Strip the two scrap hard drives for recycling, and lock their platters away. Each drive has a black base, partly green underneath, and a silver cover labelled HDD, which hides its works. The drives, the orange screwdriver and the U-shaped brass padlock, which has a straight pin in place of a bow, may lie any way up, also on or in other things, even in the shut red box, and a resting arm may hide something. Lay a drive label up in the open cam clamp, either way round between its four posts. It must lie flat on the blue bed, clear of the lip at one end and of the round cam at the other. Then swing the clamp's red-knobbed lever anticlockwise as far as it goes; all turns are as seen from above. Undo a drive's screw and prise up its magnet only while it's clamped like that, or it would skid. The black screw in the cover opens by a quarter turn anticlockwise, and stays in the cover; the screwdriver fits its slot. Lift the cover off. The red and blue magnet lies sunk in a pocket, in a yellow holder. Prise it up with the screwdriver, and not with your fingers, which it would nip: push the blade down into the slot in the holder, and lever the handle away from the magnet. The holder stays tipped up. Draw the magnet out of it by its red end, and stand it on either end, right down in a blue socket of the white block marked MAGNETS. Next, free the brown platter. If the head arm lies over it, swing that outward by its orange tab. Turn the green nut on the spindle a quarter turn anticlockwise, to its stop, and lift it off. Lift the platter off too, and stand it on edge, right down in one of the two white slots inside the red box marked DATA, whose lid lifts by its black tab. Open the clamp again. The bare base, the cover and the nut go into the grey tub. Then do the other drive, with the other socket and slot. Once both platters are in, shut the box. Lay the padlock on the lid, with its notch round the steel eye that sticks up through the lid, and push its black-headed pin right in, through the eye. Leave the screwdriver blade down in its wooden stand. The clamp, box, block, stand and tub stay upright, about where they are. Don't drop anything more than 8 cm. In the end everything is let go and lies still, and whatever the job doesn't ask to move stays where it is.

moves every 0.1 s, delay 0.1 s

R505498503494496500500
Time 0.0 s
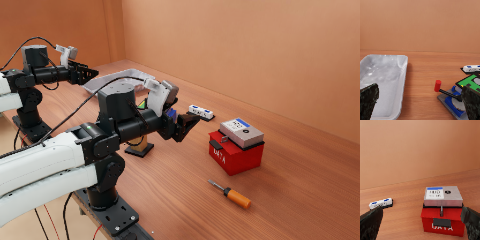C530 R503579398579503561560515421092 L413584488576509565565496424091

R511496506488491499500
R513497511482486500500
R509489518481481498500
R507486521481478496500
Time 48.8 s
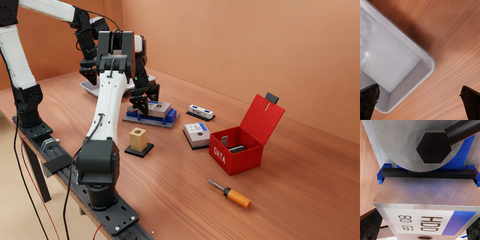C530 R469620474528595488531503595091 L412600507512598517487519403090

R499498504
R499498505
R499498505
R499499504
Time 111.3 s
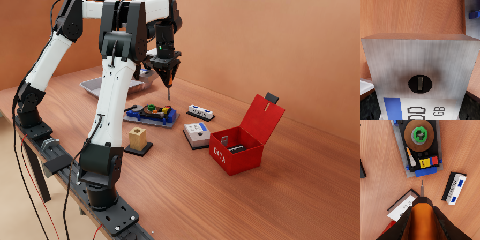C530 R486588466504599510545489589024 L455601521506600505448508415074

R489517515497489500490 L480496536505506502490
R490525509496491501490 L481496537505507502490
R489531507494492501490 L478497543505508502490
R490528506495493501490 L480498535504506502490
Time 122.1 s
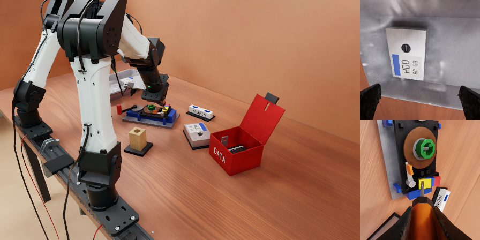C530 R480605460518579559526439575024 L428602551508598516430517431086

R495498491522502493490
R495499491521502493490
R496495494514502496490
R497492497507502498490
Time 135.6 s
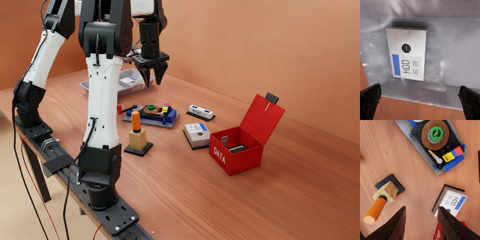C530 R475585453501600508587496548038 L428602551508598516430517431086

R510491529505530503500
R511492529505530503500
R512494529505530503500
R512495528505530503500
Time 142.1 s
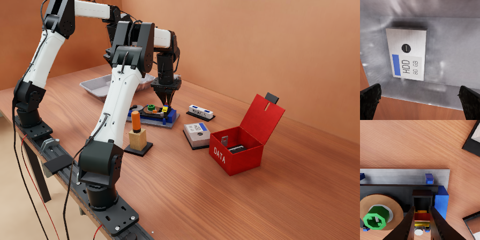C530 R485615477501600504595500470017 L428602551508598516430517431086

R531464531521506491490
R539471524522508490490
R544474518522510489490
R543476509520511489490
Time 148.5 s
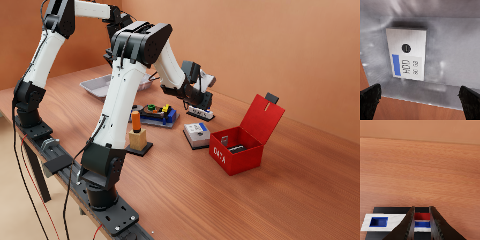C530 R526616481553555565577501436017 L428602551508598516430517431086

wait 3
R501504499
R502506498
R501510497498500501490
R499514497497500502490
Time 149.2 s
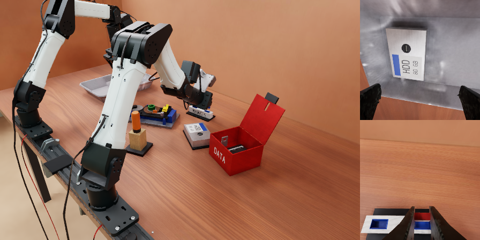C530 R526616481553554565577501436018 L428602551508598516430517431086

R499515497497500502490
R499514497497500502490
R499513497497500502490
R499510497
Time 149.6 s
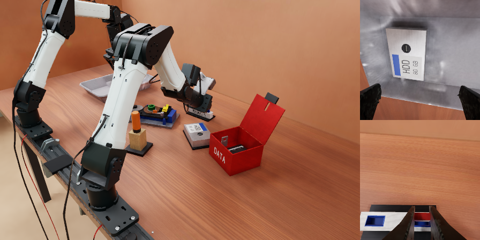C530 R526619480553556564577500436018 L428602551508598516430517431086

R500508497
R500509497
R500509497
R499508497
R500508497
R499508498
R500508498
R499508497
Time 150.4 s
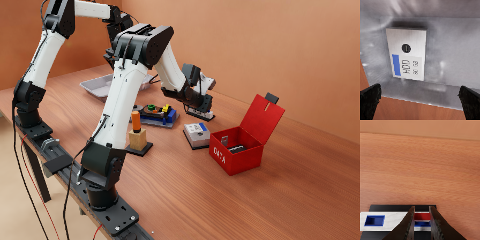C530 R526619481553556564577500436018 L428602551508598516430517431086

R499507497
R499506497
hold
hold
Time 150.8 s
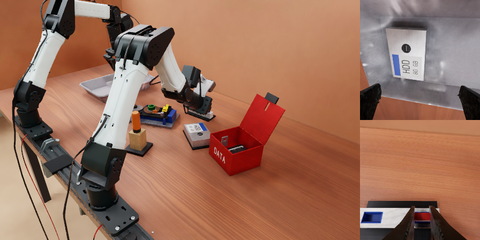C530 R526621480552557563577500437018 L428602551508598516430517431086

R500499498500500500518 L507501487499502500460
R500499498500500500518 L515502474498504500460
R500499498500500500515 L521503462498505501478
L519493470500503499500
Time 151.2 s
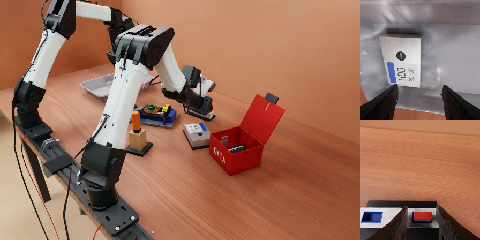C530 R526621480552558563577500437034 L431607545506599511426512433046

L518486471502502498500
L517486470502501498500
L517490464501502499500
L514491473
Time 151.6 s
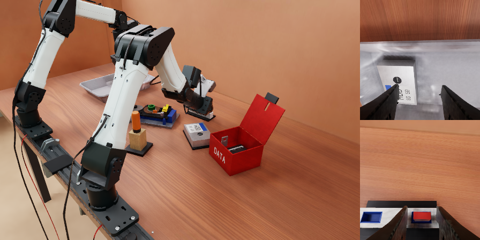C530 R526621480552558563577500437034 L437607535506599510423511437045

R500489501502500499500 L514491473501501499500
R501478503504500498500 L515491471501501499500
R502468504506500497500 L517492465501501499500
R502468504506500497500 L514491473
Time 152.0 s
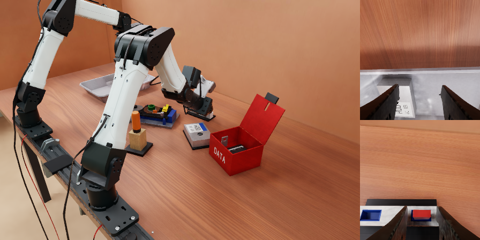C530 R525621480552558563577500437034 L443608525506600508421509440045

R495463497503500499500 L514491473501501498500
R488463490500499501500 L514491471501501499500
R484459485499499502500 L516492465501501499500
R488463494 L514491473
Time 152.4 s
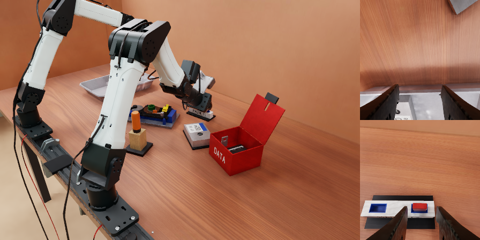C530 R523614475550561561577499437034 L448608515505600506418508443045

R486472488500499502500 L513492473501501498500
R482484478495498506500 L514492471501501498500
R478486470492498508500 L516493466500501499500
R486480484498499505500 L514492472
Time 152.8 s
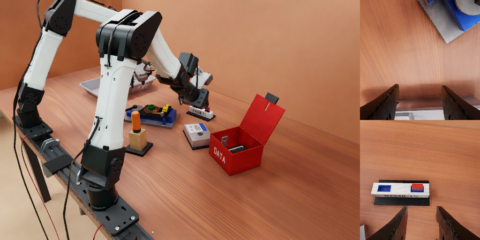C530 R518612467545570555578498438034 L454609505505600505416507446045

R487478485499499504500 L516489474500501497500
R483484479496499507500 L518487473500501497500
R479485471493499508500 L523486469500501496500
R486483482498499505500 L522485474501501496500
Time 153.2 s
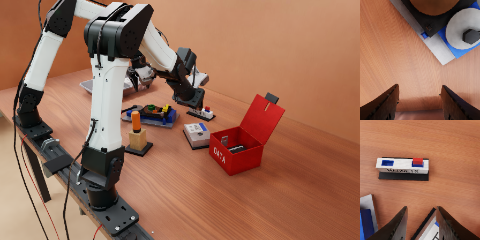C530 R511609458537580548580499440034 L461608495506600505414508450045

R486482483498499505500 L522487473500501496500
R483487477495499507500 L521491470499501497500
R479487472493499509500 L522494466498501498500
R487485483498499505500 L518497472
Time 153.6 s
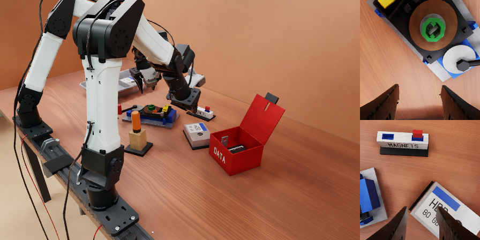C530 R506608449530587540580499441034 L466606487508600505412509453045

R486485482497499505500 L512509476498500501500
R482488476494499507500 L507518478497500503500
R479487473493498508500 L504523478497500504500
R488485485498499504500 L503519482498500503500
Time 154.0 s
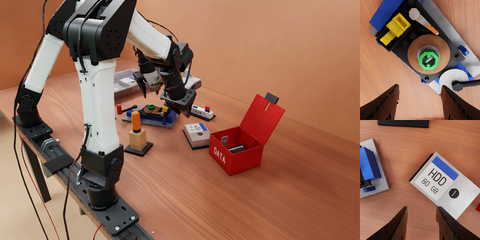C530 R499607439520593529581501441034 L470609479506600503411507455045

R490488489499499504500 L501512488
R490492489497499504500 L498508494498498502500
R490494488496499504500 L497507497
R493492492498498503500 L497507497
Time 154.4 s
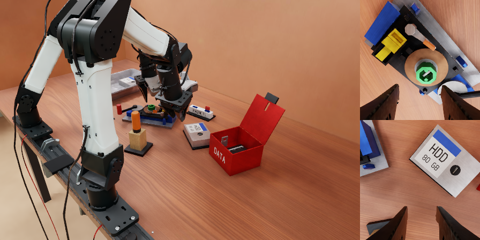C530 R495608433515596523581502441034 L470610477506600503411507455045

R495490495500498502500 L497507497
R496489497501499501500 L497507497
R496489498501499501500 L498505498
R498490500 L499503499
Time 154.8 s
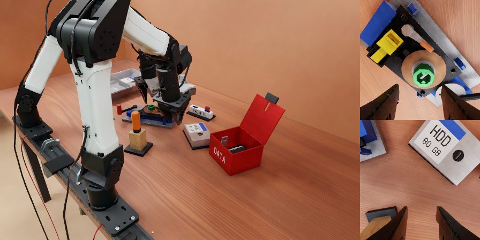C530 R493608430510598518582502442034 L469612477504600501411504454045

R498491500501499500500
R497491499501499501500
R497491499501499501500
R499490502
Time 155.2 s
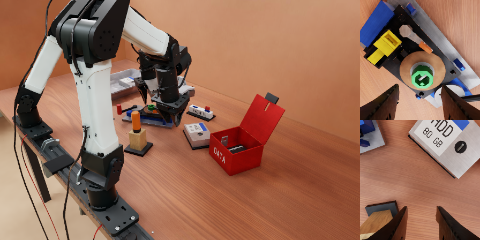C530 R492608428508598516582502442034 L469612476504600501412504454045

R501489504503499499500
R502489504503500498500
R502489504503500498500
R502490504503500498500
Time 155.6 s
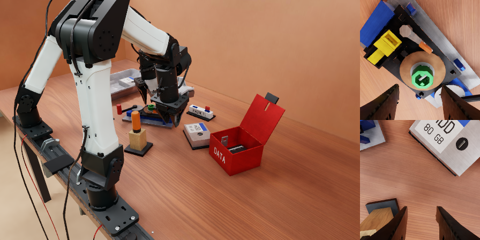C530 R491608428508598516582503443034 L469612476504600501412504454045

R502493504
R502495504
R502496504
R501497503
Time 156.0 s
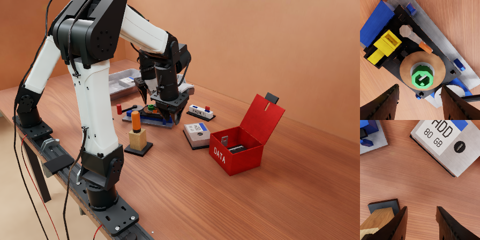C530 R492606429509598518582503443034 L469612476504600501412504454045

hold
hold
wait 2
L500505500
L499509500500500502500
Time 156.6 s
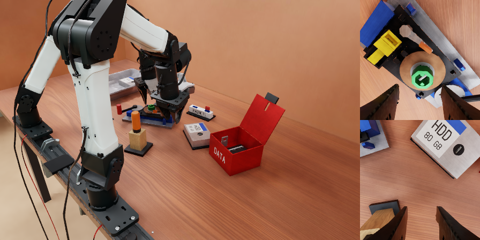C530 R492606429509598518582503443034 L470613477505600501412505454045

L498510500
L498511500499500503500
L499510500
L499510501499500502500
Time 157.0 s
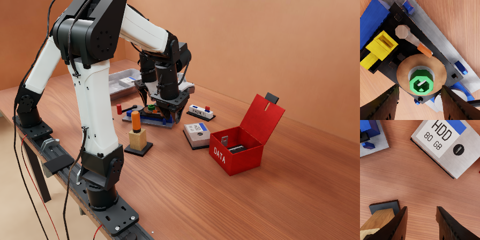C530 R492606429509598518582503443034 L469616476502600501411502454045

L499510501499500503500
L498509501
L499505501
hold
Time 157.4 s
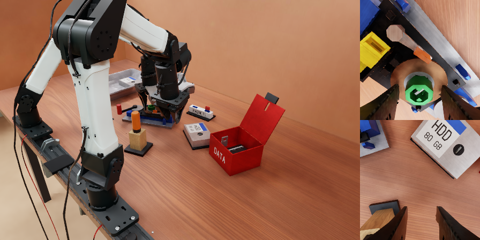C530 R492606429509598518582503443034 L469619476500600500411500454045

hold
hold
hold
L501499501500500500460
L501499501500500500460
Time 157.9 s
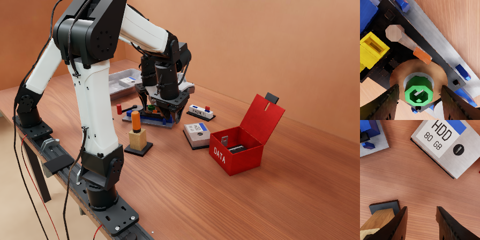C530 R492606429509598518582503443034 L469619476500600500411500454026

L502499501500500499474
L502499501501500499475
L502499500500500500475
hold
L502499501
L502499501
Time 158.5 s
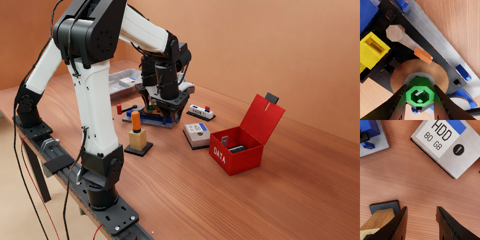C530 R492606429509598518582503443034 L469619476500600500411500454026

hold
L501499500500481499490
L501499500500462499490
L500499500500446500490
L500499500500438500490
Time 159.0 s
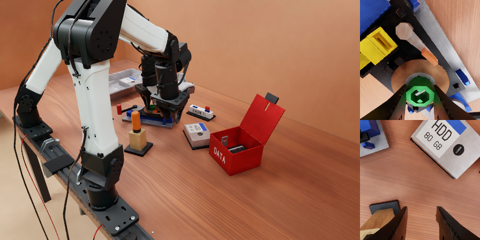C530 R492606429509598518582503443034 L469619476500600500426500433026

L500499500500434500490
L500499501500433500490
L500499501500432500490
L500499501500431500490
